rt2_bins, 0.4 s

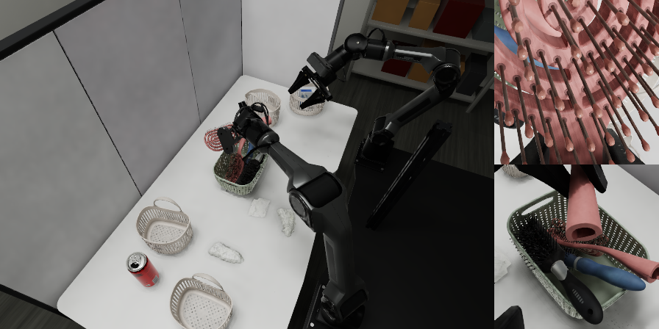R 291 -183 293, 58 59 -56, 76 -65 10, 66. L 399 -59 233, 24 -64 -73, 61 -48 63, 22. Camera 137 558 897, 25 -56 -79, -91 -41 0

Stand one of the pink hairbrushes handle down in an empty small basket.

0 145 161 141 163 154 145 114 123 145 156 151 82 96 255
